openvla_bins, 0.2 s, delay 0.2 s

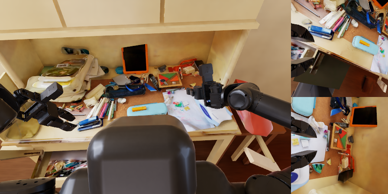R 239 -38 911, -17 -14 98, 97 -20 14, 32. L -313 112 764, 48 42 77, 43 66 -62, 40. Camera 803, -3 -68 -74

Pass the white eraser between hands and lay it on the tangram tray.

129 128 128 128 128 128 89 128 128 128 128 128 128 108
